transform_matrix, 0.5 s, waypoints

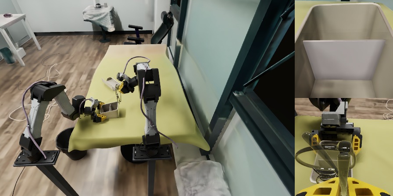R 340 -130 192, -4 84 -54, 100 6 2, 5. L 309 -10 28, 4 -98 -19, -100 -5 3, 93. Camera -443 -264 815, 75 -4 -66, -5 -100 0
right matrix: -0.050 0.998 -0.039 0.340 0.535 0.060 0.842 -0.130 0.843 0.021 -0.537 0.192; gripper: 0.005
left matrix: 0.039 -0.998 0.045 0.309 -0.192 -0.051 -0.980 -0.010 0.981 0.029 -0.193 0.028; gripper: 0.093

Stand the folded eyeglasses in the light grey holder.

right matrix: 0.001 0.999 -0.035 0.330 0.538 0.029 0.842 -0.094 0.843 -0.020 -0.538 0.158; gripper: 0.000
left matrix: 0.025 -0.999 0.040 0.306 -0.180 -0.044 -0.983 0.049 0.983 0.018 -0.181 0.054; gripper: 0.094
